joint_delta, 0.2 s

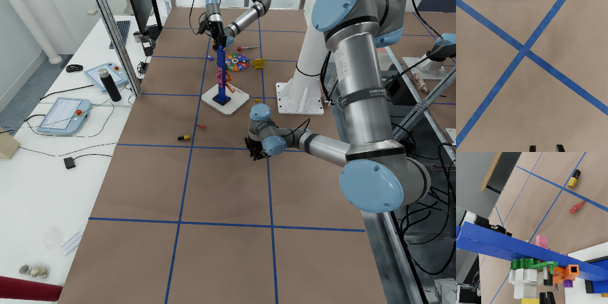R joints 46 -51 72 2 146 75, 463 -61 249, -21 83 -52, 50 -36 -79, 4. L joints -32 -72 -117 -124 -113 76, 279 486 71, -2 -2 -100, -60 80 -1, 23. Camera 383 1114 1006, 2 -57 -82, -100 -4 0

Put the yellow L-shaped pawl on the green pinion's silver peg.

R502519477502505505496 L500500500500500500499
